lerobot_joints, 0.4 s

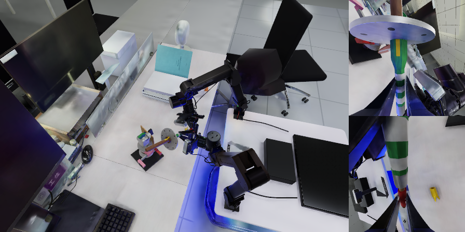R joints 37 115 104 -77 -32 -31, 260 -2 126, -33 41 -85, 84 -28 -47, 13. L joints -52 81 22 56 -41 -62, 311 88 170, 98 -19 -10, 0 -48 88, 18. Camera 201 627 1023, 16 -60 -79, -97 -26 0
{"right_j1.pos": 37.4, "right_j2.pos": 115.2, "right_j3.pos": 104.1, "right_j4.pos": -77.4, "right_j5.pos": -31.9, "right_j6.pos": -30.9, "right_grip.pos": 15, "left_j1.pos": -52.4, "left_j2.pos": 81.4, "left_j3.pos": 22.4, "left_j4.pos": 56.2, "left_j5.pos": -41.2, "left_j6.pos": -62.4, "left_grip.pos": 20}

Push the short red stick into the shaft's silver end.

{"right_j1.pos": 37.7, "right_j2.pos": 115.9, "right_j3.pos": 105.8, "right_j4.pos": -77.4, "right_j5.pos": -32.2, "right_j6.pos": -30.5, "right_grip.pos": 0, "left_j1.pos": -52.3, "left_j2.pos": 81.5, "left_j3.pos": 22.4, "left_j4.pos": 56.3, "left_j5.pos": -40.5, "left_j6.pos": -62.1, "left_grip.pos": 0}
